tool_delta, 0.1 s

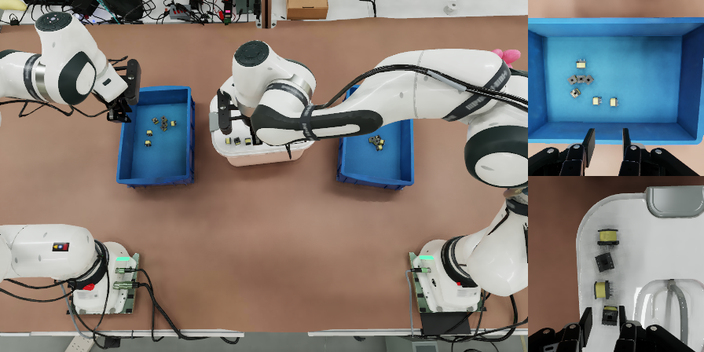R -28 850 442, 0 100 0, -11 0 99, 33. L -419 828 503, 0 100 -1, 6 -1 -100, 34. Camera 1040, -1 94 35, 100 1 0

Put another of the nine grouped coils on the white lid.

R447504461500499507506 L500500500500500500499
